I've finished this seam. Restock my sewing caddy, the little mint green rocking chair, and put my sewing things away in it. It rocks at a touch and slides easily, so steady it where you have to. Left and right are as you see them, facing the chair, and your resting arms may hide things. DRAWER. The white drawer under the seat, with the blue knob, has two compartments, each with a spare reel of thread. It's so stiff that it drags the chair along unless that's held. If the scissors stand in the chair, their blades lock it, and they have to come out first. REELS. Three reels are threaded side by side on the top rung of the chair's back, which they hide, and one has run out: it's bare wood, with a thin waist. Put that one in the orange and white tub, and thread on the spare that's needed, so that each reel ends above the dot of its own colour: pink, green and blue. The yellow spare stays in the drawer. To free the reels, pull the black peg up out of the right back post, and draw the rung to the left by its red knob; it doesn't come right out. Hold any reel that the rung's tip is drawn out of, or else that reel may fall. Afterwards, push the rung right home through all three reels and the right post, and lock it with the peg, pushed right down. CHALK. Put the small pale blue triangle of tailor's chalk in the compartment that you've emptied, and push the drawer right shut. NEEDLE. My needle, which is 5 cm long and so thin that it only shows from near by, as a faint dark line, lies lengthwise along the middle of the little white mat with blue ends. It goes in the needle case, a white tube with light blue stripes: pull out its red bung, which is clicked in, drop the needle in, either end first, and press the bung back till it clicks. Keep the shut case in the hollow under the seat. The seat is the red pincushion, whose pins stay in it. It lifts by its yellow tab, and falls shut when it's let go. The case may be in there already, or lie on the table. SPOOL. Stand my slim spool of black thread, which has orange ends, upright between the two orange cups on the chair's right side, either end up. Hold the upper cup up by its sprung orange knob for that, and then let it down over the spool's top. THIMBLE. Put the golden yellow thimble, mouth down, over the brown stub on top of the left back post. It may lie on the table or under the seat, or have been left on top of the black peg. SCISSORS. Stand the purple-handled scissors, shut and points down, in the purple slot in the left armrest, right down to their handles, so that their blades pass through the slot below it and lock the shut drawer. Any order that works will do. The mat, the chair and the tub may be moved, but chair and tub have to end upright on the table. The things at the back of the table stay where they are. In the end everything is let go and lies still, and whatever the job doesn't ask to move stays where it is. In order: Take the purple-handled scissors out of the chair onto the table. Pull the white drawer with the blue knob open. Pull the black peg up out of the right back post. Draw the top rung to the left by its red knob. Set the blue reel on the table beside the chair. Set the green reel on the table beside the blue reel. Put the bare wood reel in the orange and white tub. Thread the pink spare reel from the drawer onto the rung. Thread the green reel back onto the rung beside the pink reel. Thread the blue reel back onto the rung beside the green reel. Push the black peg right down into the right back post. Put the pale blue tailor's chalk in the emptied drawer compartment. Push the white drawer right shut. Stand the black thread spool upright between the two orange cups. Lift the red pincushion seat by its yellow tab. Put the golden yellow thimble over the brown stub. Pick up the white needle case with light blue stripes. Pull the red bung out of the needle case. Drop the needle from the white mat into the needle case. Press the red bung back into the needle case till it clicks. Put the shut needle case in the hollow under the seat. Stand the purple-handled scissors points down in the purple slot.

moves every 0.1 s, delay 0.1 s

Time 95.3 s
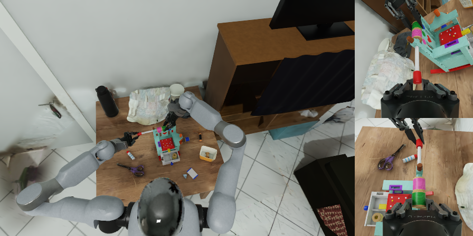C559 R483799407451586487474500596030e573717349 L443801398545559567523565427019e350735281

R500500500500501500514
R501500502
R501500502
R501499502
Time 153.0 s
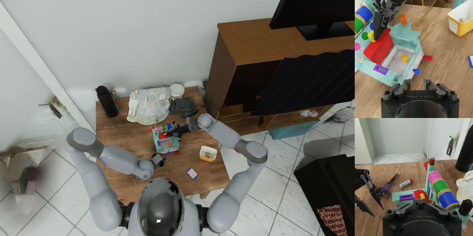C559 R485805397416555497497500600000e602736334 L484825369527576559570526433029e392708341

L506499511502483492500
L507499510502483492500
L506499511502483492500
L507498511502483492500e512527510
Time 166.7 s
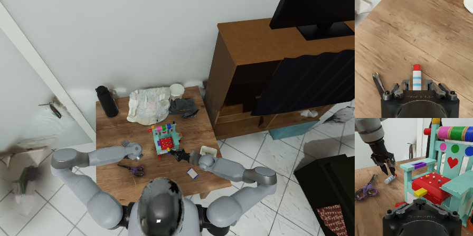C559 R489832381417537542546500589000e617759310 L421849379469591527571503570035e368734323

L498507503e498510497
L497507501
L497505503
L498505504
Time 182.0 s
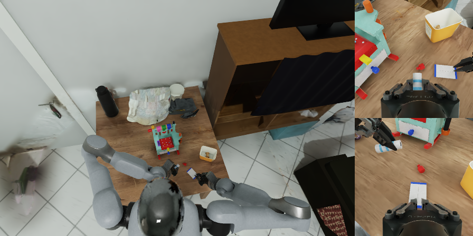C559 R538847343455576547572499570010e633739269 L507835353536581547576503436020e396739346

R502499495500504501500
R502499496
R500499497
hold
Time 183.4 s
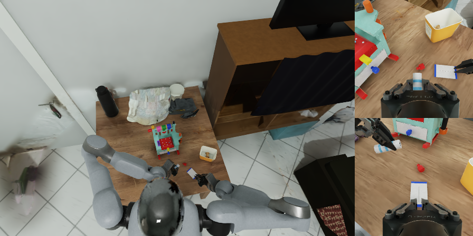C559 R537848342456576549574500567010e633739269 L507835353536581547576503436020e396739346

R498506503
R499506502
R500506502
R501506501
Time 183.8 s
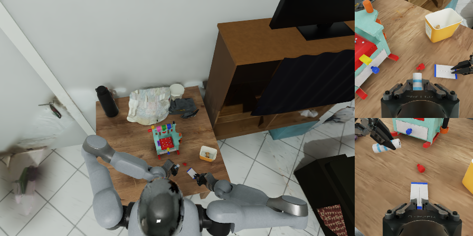C559 R536850344456576549574500567010e633742271 L507835353536581547576503436020e396739346

R501506500
R501504500499500500490
R501502501499500499490
hold
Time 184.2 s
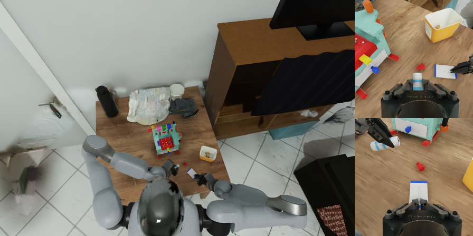C559 R536851344457576549574500567003e633743272 L507835353536581547576503436020e396739346

hold
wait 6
R500499500
R500497500
R500482501500500499500
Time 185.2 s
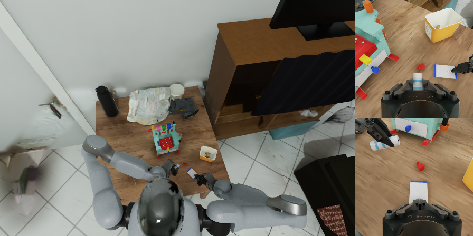C559 R536851344457577548574500567001e633742272 L507835353536581547576503436020e396739346

R499468504500499497500
R498470507
R496471511499497493500
R498470513496495486500
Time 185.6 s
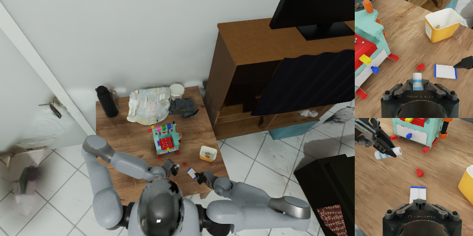C559 R537843344461580545574498568001e633739271 L507835353536581547576503436020e396739346

R491458522498493485500
R491459521498494486500
R497460519496493482500e473409597 L505496500501503493490
R503455521495492477500e455383603 L510492500503506486490
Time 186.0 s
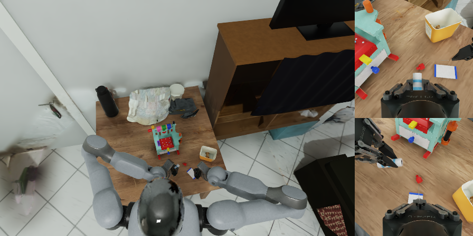C559 R532832348469587538569492572001e630734285 L508834354538580547576502435020e395739345

R514464520502473470500e443368587 L507493499503507485490
R524474519510455467500e441375561 L509493497502507485490
R528485515514445468500e443395535 L509492499503506485490
R520493510512448475500 L508493500503506486490e476511478
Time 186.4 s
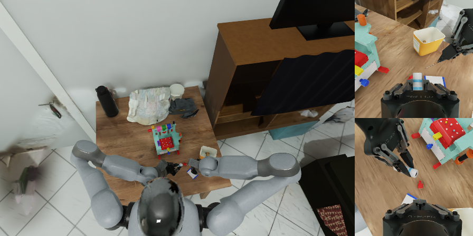C559 R530823352480592533525472593001e615702311 L513830353560566545567489427020e384740338

R507500501508451480500 L508494500502507486490e478512479
R505500501508451480500 L509492502503506485490
R504486506501469483500e445452506 L508492504503506485490
R502473511494487484500 L507495501503507485490
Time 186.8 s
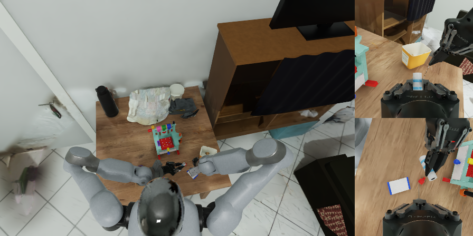C559 R533821353485594531452466581001e595679317 L518825353577549541555479420020e376744331

R497463524495492485500 L507494504504506485490
R494465524496493487500 L506496503503505487490
R495476518498496492500 L503499503501503492490
R495480514498497494500 L504499502501503494490
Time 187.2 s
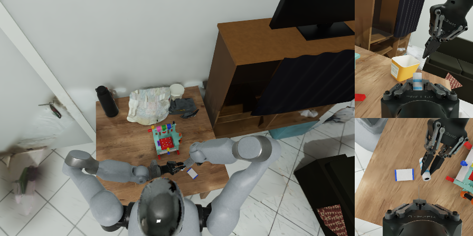C559 R533810358501598521438484577001e578665316 L522822353589530535543472414020e375748328

R497482509497497493500e493497500 L506495501502504493490e500511496
R496482513498497494500e497500502 L505496502502503493490e500512496
R495486510498497496500 L502497503501502494490
R496489508498498496500 L502498502501502496490
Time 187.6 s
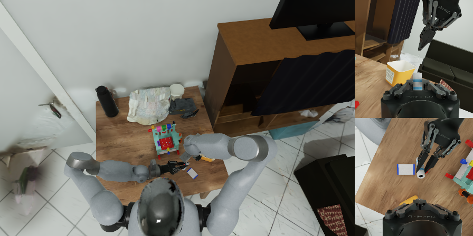C559 R532804361510598516434494575001e574664316 L524820353593521531536470412020e375752327

R495495504499498497500e501505506 L501499502
R494500502e507509508
R493504498
R495503498499499499500
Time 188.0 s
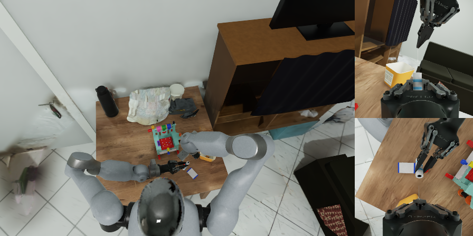C559 R531803362513598515432497573001e573665318 L525820353594518530534469411020e376753328

R495503498
R495503499e503508508
R496502500e506508506
R497500500
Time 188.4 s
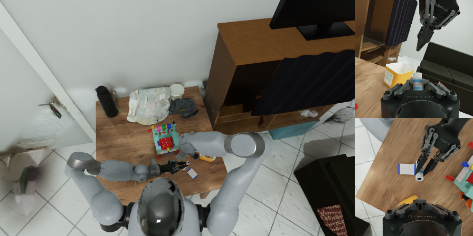C559 R529804361514598514431499573001e573666320 L525820353594518530534469411020e376753328

R498499501
R499499502
R499499502
R499499502
hold
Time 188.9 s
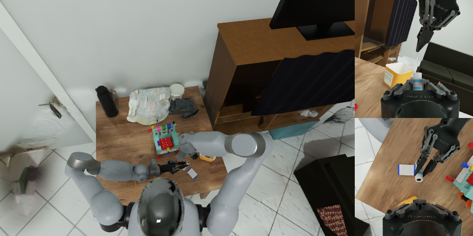C559 R529804361514598514432499573001e574667321 L525820353594518530534469411020e376753328

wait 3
R498503498
R497506497498500502500
R496507496
R497507497
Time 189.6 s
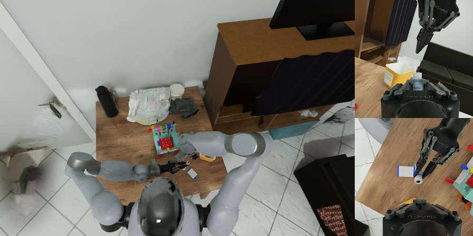C559 R528805360512598513431499573001e574668322 L525820353594518530534469411020e376753328

R497508495e503509508
R495509494e503510509
R494510492
R495510493
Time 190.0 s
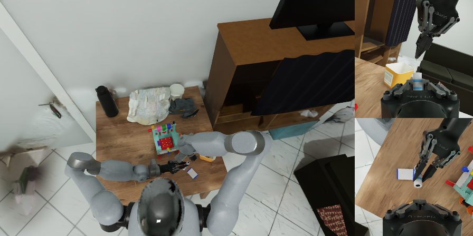C559 R526808359512598513432499573001e575671324 L525820353594518530534469411020e376753328

R496509493
R497505495
R497504496
R497505496
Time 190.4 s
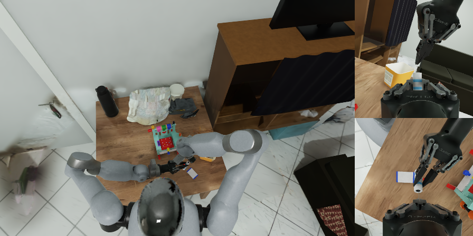C559 R525811358512598513432499573001e573673326 L525820353594518530534469411020e376753328

R497506495
R497505495
R498505496
R498504497500500500514
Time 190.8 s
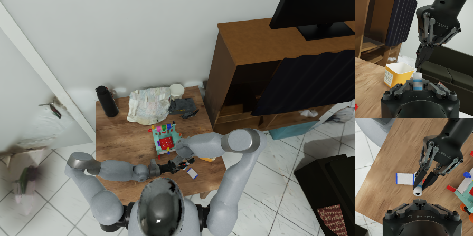C559 R524812357512598513432499573001e572674328 L525820353594518530534469411020e376753328

R499502497500500500512
R499501497500500500509
R500501498
R500501498
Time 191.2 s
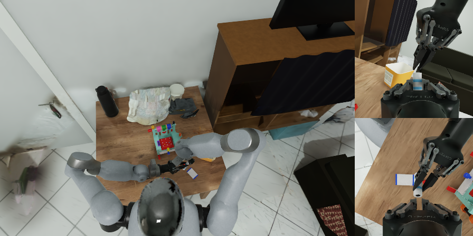C559 R524813356512598513432498573012e572674328 L525820353594518530534469411020e376753328

R500500498
R500500498
hold
hold
hold
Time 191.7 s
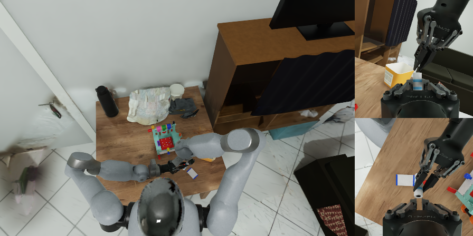C559 R524813356512598513432498573012e573674328 L525820353594518530534469411020e376753328

hold
R504488504
R508475507500501501500
R509484508501506508500
R508500507501511513500
R511512500499513514500
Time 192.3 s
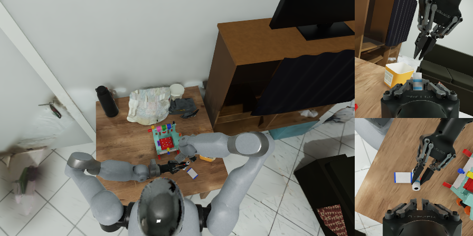C559 R526807359505599514436493576012e580673322 L525820353594518530534469411020e376753328

R510516499499512514500
R509517498499512514500
R508517498499512514500
R507517499500513515500
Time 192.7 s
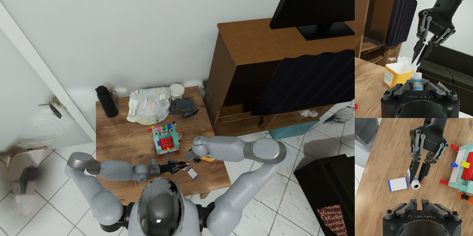C559 R529813360487598515452481586012e597681317 L525820353594518530534469411020e376753328

R506517499500513515500
R504519497497512513521e528526488
R503521498495512512521e522527493
R501523501494513512515
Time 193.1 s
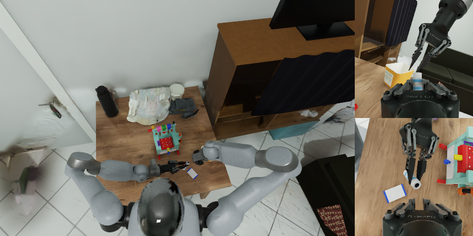C559 R530819360471594517472475593023e611692312 L525820353594518530534469411020e376753328

R500525502493514512500
R498526502493514512500
R497525503493514512500
R496524502493513512500
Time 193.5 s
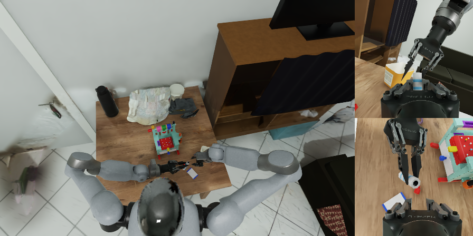C559 R529828360457589515495481598032e617703311 L525820353594518530534469411020e376753328

R496524503494513512500
R497523503494512510500e510531497
R498520502495510508500e508527497
R498515502496508508500
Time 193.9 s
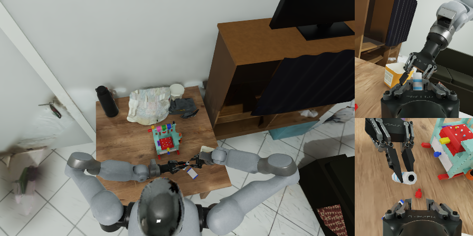C559 R527836361448584516512489599032e620713311 L525820353594518530534469411020e376753328

R500510501498505504500
R501509502498504503500
R498507501498504504500
R500509501498504503500
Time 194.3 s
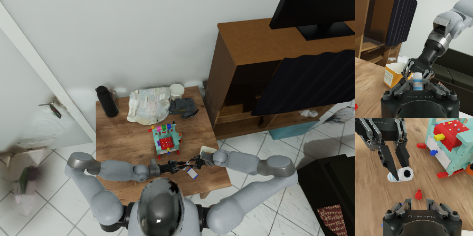C559 R526841361442580517521495598032e621719310 L525820353594518530534469411020e376753328

R500508501498504503500
R500507501498504503500
R500507501498504503500
R500507501499504503500
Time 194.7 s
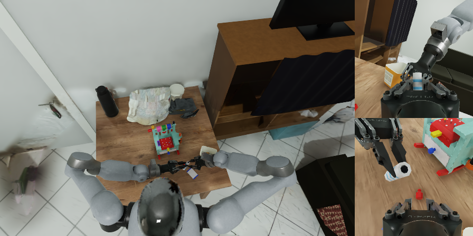C559 R525844361439577518527499596032e621722311 L525820353594518530534469411020e376753328

R501505501
R501502500
hold
R501501501
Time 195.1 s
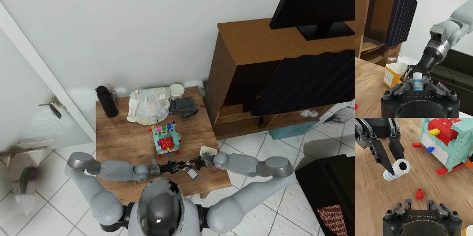C559 R525845361438576519529500596032e621723311 L525820353594518530534469411020e376753328

R501501501
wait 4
R497505502
R494508503500499500500
R493509502
R496505501
R496505500
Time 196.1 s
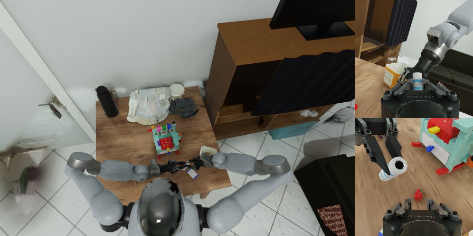C559 R524847362438576519529500596032e620725314 L525820353594518530534469411020e376753328

R496505501500499500500
R495505501
R496505501
R496505501
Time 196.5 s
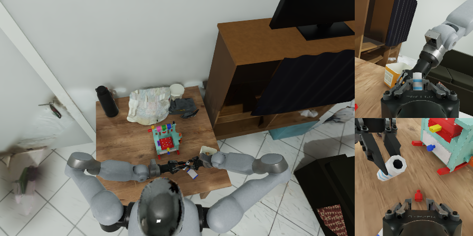C559 R522850363438576519528500596032e618726316 L525820353594518530534469411020e376753328

R496504501
R497502501500499500468
R498501500500499500468
R500501500500499500479
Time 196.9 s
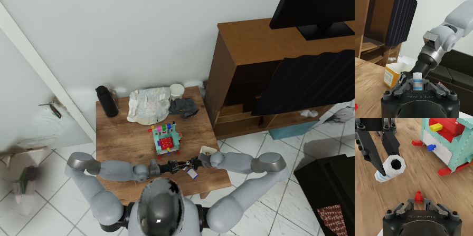C559 R521851363438576518528500596020e617727318 L525820353594518530534469411020e376753328

R500501499499499500484
R500501499500500500484
R500501499500500500484
R500501498
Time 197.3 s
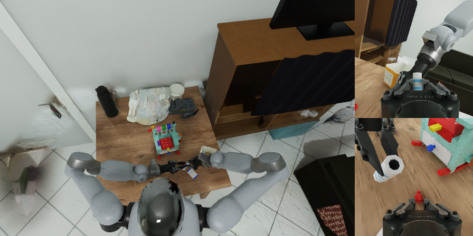C559 R521851364438576518528499596017e617727318 L525820353594518530534469411020e376753328

R500501498
hold
hold
R500486499500498498490 L495502500500503505490
R501471498500496497490 L490505501500507510490
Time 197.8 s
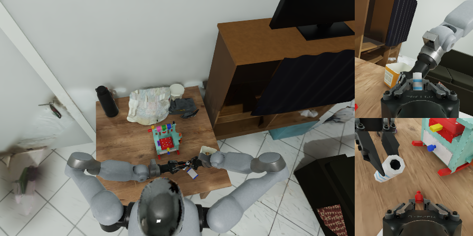C559 R521851363438577517527500596017e617726318 L524820353594519529534470411020e375752328

R498470502501497498490 L491501503500505508490
R499474500501493494490 L491502502499506509490
R500473495500488490490e496479501 L488506498498509512490
R498466498501485488490e492475504 L486503504500509513490
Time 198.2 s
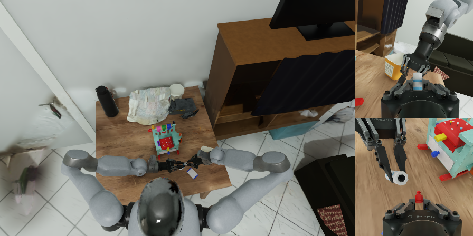C559 R522841361444582511518499598017e617718316 L520823353592533519529473408020e374745328

R497465498501485488490 L485505503500509514490
R497465499501485488490 L485505503499509514490e500485502
R498468498501485488490 L486505503499509513490e502488503
R498479501502491493490 L492502504500505508490
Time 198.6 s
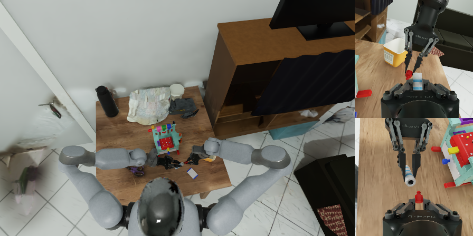C559 R522829359458591500497499600017e612708319 L514826353586552506521476405020e373737329

R498482500502492494490 L494501504501504507490
R501483497500492493490 L493503500500505508490
R499482499501492494490 L493502502500505507490
R499486501501494495490 L494503501499504505490
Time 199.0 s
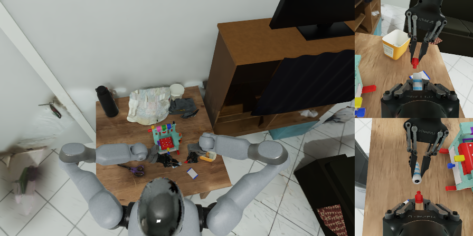C559 R522822358468595496485499599017e607700322 L511826353580561500516479404020e375733331

R495492499501496497490 L497502501500502503490
R492496500501497498490
R492498499
R492498498
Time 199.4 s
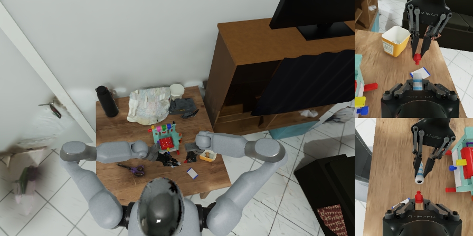C559 R521820358472596495479499598017e603696324 L509827354577563498515479403020e376732332

R493499498500499499490e488490506
R492499497e485488507
R494499499500498499490
R497499499
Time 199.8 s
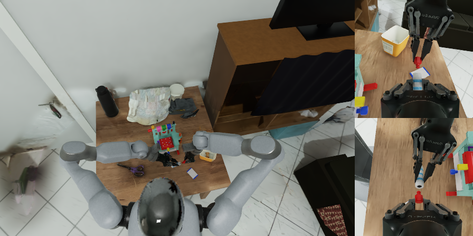C559 R518820357474596494478500598017e599694326 L509827354577563498515479403020e376732332

R499499500
R499498501
R499498501
R499499501
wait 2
R497500502
R495502502501501500490
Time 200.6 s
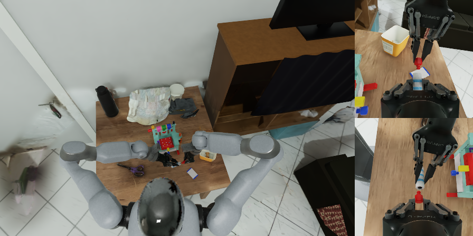C559 R517820357474596494477500597017e598693327 L509827354577564498515479403020e376731332

R493504501
R492505497e489496507
R491505495e487494507
R494504497
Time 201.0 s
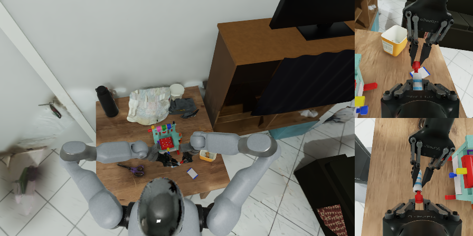C559 R515821358473596495479499598017e596693328 L509827354577564498515479403020e376731332

R494503497 L501498500
R493503496 L502497500
R491503496 L502497501
R491502497e488495505 L502497500
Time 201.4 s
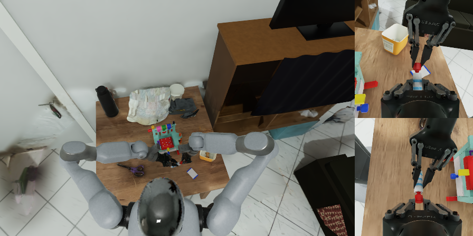C559 R513822357474596495479500598017e593692330 L509828354577564498515479403020e376731332

R495502498e487492504
R497501498 L502498499
R497500498 L502497500
R497500499 L502497500
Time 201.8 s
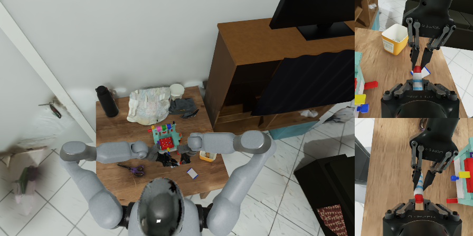C559 R512823357475597495479499598017e589690331 L509828354577564498515479403020e376731332

R497500499 L502497500
R497500498 L502497500
R497500498 L502497500
R497500499 L502497500
R497500499 L502497500
R497500498499500500516 L502497500
R497500498499500500516 L502497500
R497500499500499501514 L502497500
R499500500500500501505
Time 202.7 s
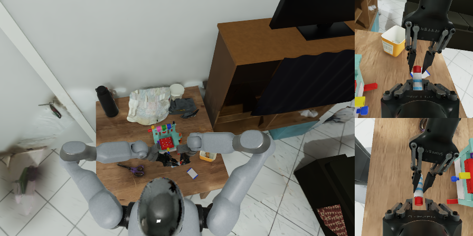C559 R512823356475597494479500598028e589690331 L509827354577563498514479403020e376731332

hold
hold
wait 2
R512495503 L490501502505498505490
R523490506501500499500 L481501505510496511490
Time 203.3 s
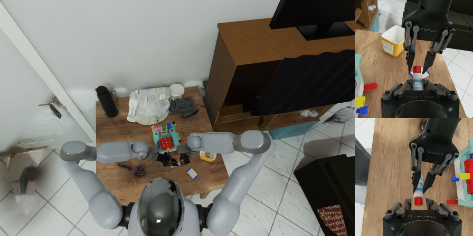C559 R512823356474596494478500598032e590690331 L508827354576565499516481403020e376731332

R517493511502504504500 L478499502511496513490
R502499510502507510500 L479499500511497512490
R493506509501510514500 L479499501512497512490
R488508508500511516500 L479498502512497513490
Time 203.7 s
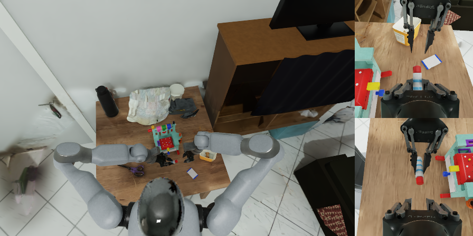C559 R515820361465594499485495599032e598692326 L499828357563576515524500403020e373726329

R487509508501511516500 L480497501512497513490
R487508511502511515500 L480498501512497512490
R485507509501511516468e524536491 L480498500511497512490e511480509
R485507509501510516468e522538491 L480498501511497513490e517477513
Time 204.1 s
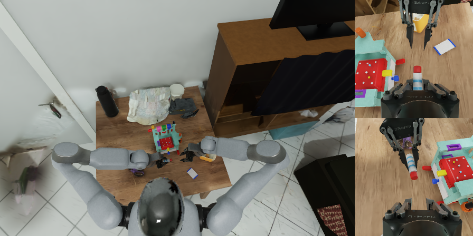C559 R510824365445583508502492600027e608703322 L489827360546583533527522406020e373723329

R486508511501511516479 L479497503512497513490
R486508512502511516500 L479499501512497513490
R486509510501511516500 L489500498507499507490e517486512
R487509510501511515500 L498501495e514481508
